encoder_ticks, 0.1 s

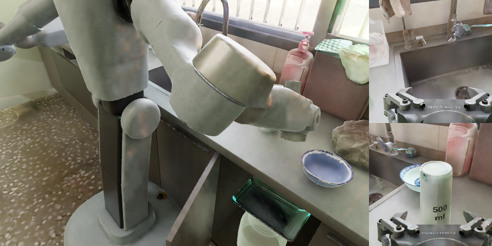R joints -140 22 71 106 55 5 -31, 378 -390 112, 70 51 -50, 58 -81 0, 101. L joints 128 -70 -73 -136 -27 30 31, 311 330 138, 79 -24 -56, -30 -95 -2, 102. Camera -354 -729 596, 54 60 -59, 75 -67 0
453,2298,2855,3253,2672,2103,1700,101,3502,1247,1217,495,1741,2386,2398,102

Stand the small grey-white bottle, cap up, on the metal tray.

468,2264,2820,3246,2684,2115,1730,102,3502,1247,1217,495,1741,2386,2398,102
